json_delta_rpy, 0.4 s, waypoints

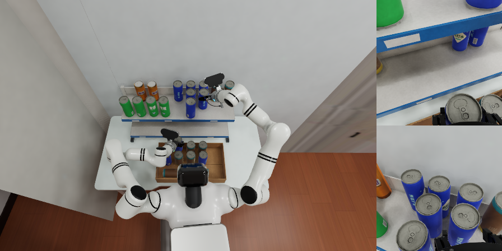R 543 -106 460, 61 22 -76, 34 -94 0, 62. L 404 70 199, 60 -23 -77, -36 -93 0, 56. Camera -150 29 1319, 51 -2 -86, -5 -100 0

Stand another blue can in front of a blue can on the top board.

{"right": {"position": {"x": -94.6, "y": -12.5, "z": -105.1}, "rotation": {"roll": 0.7, "pitch": -2.8, "yaw": 14.2}, "grip": 1.00}, "left": {"position": {"x": 2.4, "y": 0.8, "z": 161.5}, "rotation": {"roll": 0.3, "pitch": -2.3, "yaw": -1.4}, "grip": 0.25}}
